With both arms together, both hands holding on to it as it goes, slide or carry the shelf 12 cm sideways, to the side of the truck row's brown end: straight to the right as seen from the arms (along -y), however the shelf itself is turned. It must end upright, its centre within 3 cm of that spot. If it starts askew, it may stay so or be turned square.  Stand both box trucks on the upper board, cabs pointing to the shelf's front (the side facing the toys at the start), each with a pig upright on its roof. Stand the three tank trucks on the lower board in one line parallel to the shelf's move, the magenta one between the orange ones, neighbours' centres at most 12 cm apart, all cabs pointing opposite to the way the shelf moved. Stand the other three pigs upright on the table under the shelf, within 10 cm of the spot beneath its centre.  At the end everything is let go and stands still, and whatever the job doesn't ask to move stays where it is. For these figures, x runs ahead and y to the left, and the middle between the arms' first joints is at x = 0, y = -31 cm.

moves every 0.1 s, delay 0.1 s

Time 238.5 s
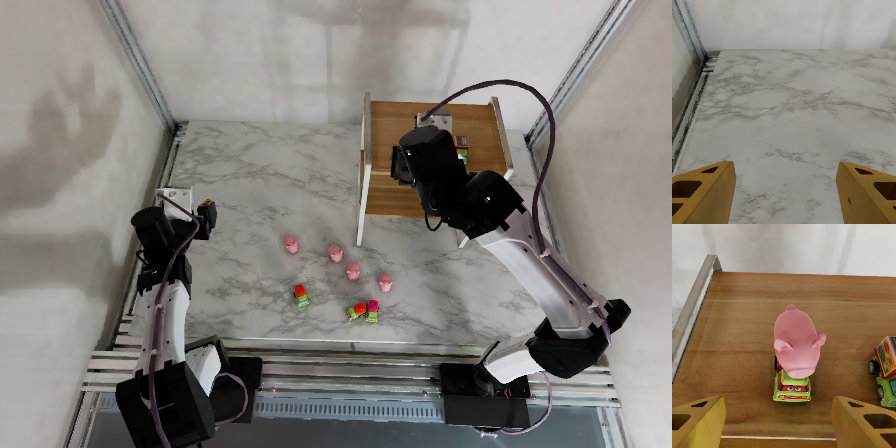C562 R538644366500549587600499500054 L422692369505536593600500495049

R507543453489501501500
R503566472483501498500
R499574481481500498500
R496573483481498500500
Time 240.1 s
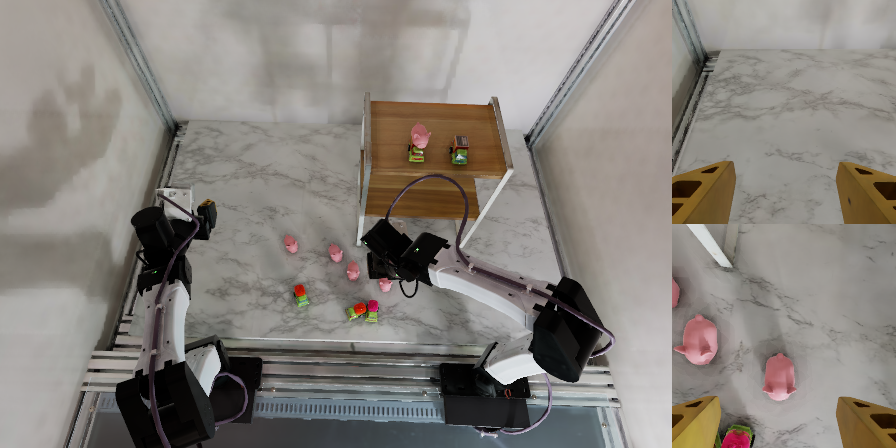C562 R533720341497592538599499511059 L422692369505536593600500495049

R502532492492500500500
R503521494494500500500
R505515495496501500500
R506511494497501500500
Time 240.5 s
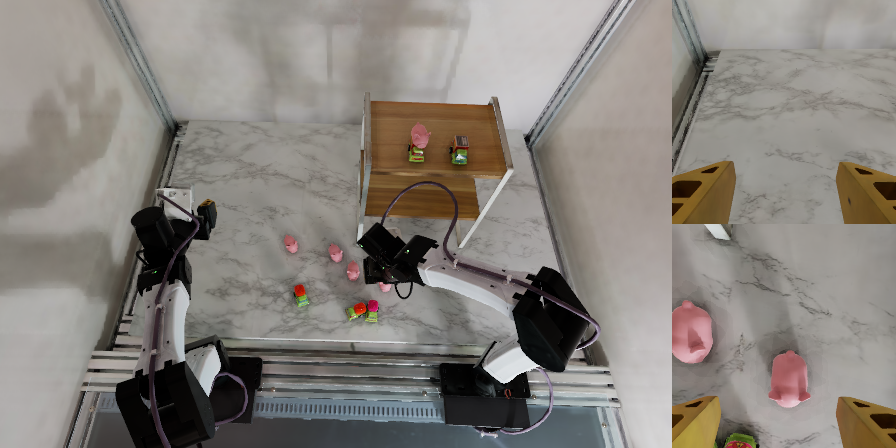C562 R532727340496594533599500511059 L422692369505536593600500495049

R507511494497500499500
R508510493496500499500
R508510493496500498500
R508510493497501498500
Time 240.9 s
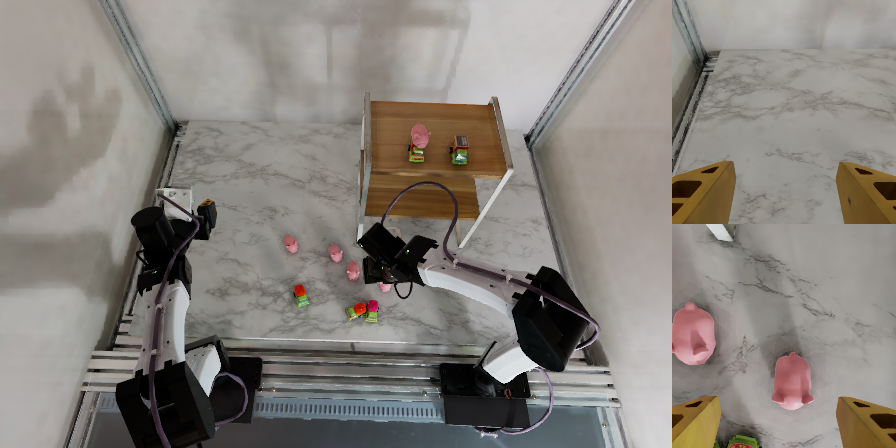C562 R531727340495594533599501511059 L422692369505536593600500495049

R508510493497501498500
R508510493497501498500
R508510493497500498500
R508510493497500498500
R508510493497500498500
R508510493497500498500
R508510493497501498500
R507508494497501499500
R504504497
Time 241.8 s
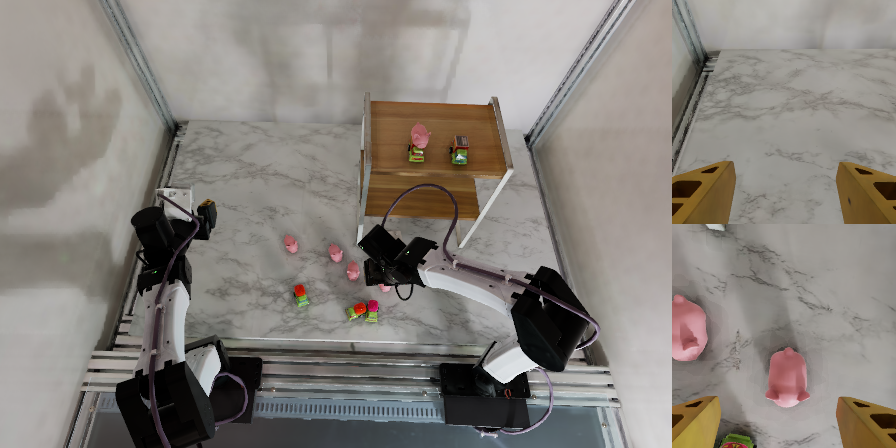C562 R532728339496595532599500511059 L422692369505536593600500495049

R503503498
R503503498
R503502498
R503503498
R503503498
R503502498
R503502498
R503503498
R503502499
R503503498
R502508499
R500514500500501501500
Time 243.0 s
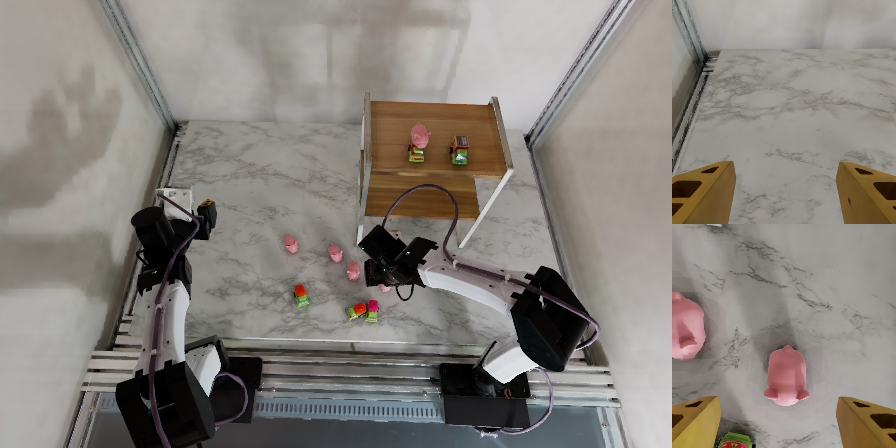C562 R532729339496595531599500511059 L422692369505536593600500495049

R501524500
R502531500
R501530500
R500525502
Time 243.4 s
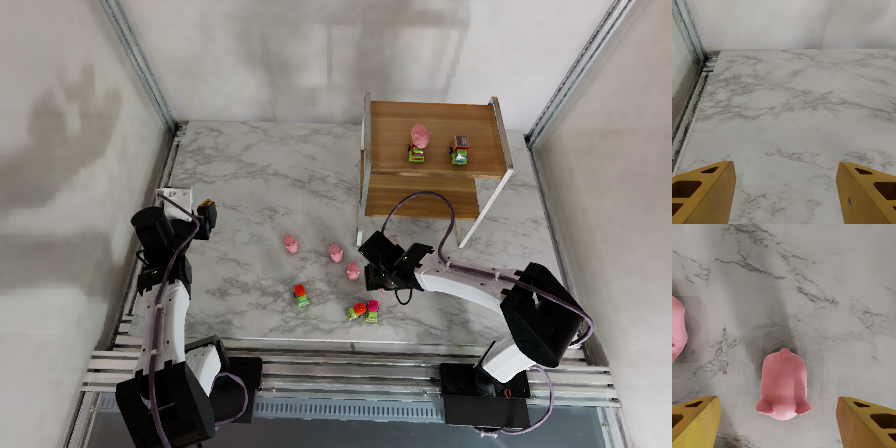C562 R533736338497595530599500511059 L422692369505536593600500495049

R499518503
R499515503500502501500
R501513502
R502511500
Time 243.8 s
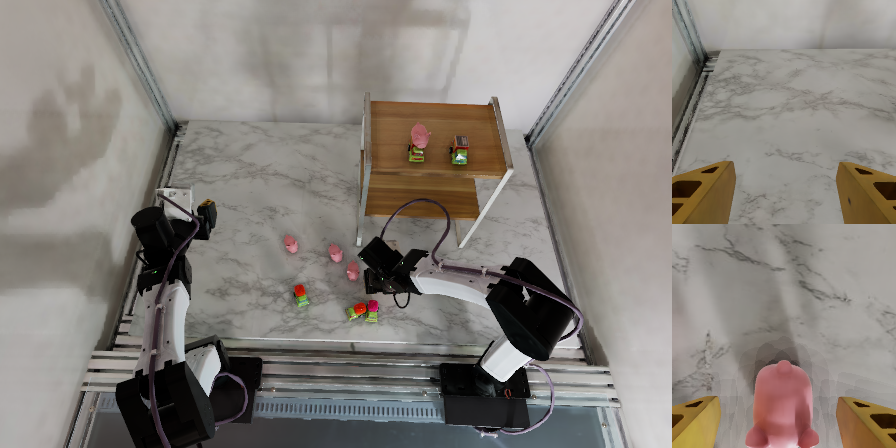C562 R533742339497595531599500511059 L422692369505536593600500495049

R503507500
R503505499
R503504499
R503504498
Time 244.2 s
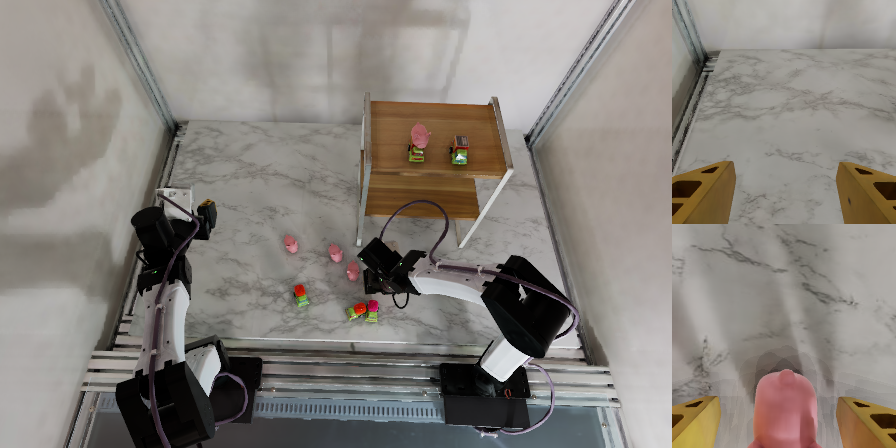C562 R533743339496595531599500511059 L422692369505536593600500495049

R504504498
R504504498
R504505498
R504504498
R504504498
R504504498
R504504498
R504504498
R504504498
R504504498
R504504498
R503503498
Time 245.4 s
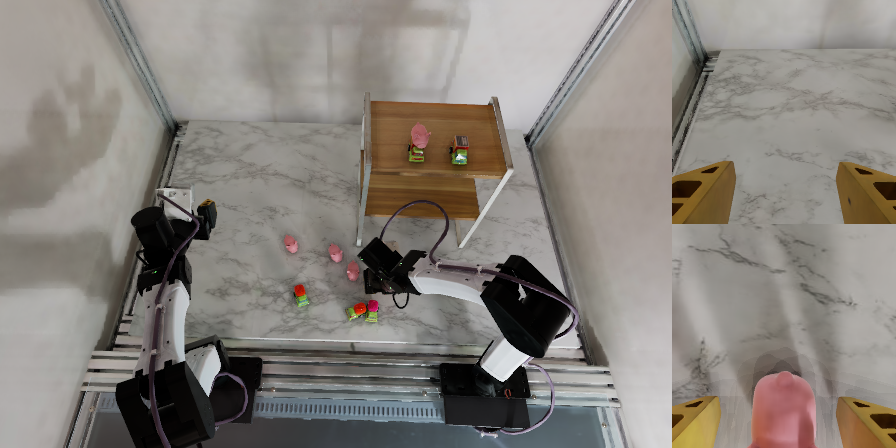C562 R533743339497595531599500510059 L422692369505536593600500495049

R501502499
R501502499
R501502499
R501502498
R501502499
R501502499
R501502499
R501502499
R501502499
R501502499
R501502499499501500460
R501502499499501500460
